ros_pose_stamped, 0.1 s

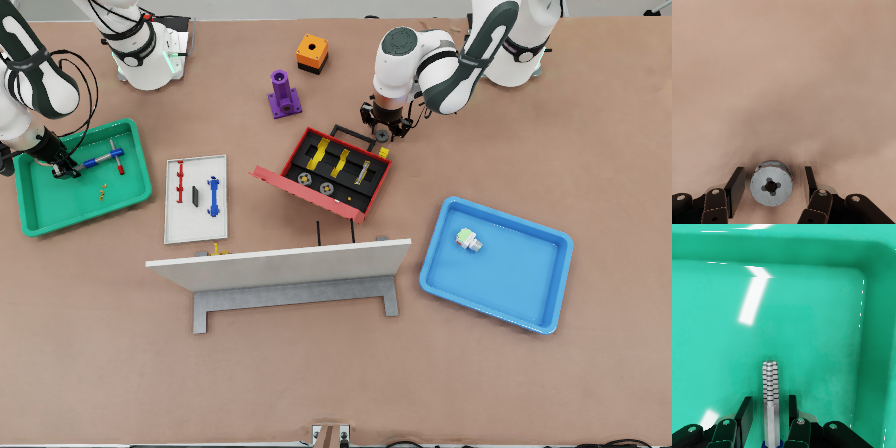R 326 -691 17, 0 0 -100, -91 -42 0, 34. L 224 154 14, 0 1 -100, 43 90 1, 54. Camera 850 35 1043, -33 -1 -94, 0 100 -1
right_pose: {position: {x: 0.3258, y: -0.6909, z: 0.0166}, orientation: {x: 0.842, y: -0.540, z: 0.000, w: 0.002}}
right_gripper: {position: 0.0339}
left_pose: {position: {x: 0.2239, y: 0.1538, z: 0.0135}, orientation: {x: -0.219, y: -0.976, z: -0.004, w: 0.002}}
left_gripper: {position: 0.0543}

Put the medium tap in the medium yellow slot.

right_pose: {position: {x: 0.3250, y: -0.6898, z: 0.0166}, orientation: {x: 0.841, y: -0.541, z: 0.001, w: 0.002}}
right_gripper: {position: 0.0341}
left_pose: {position: {x: 0.2246, y: 0.1522, z: 0.0138}, orientation: {x: -0.222, y: -0.975, z: -0.001, w: 0.001}}
left_gripper: {position: 0.0541}
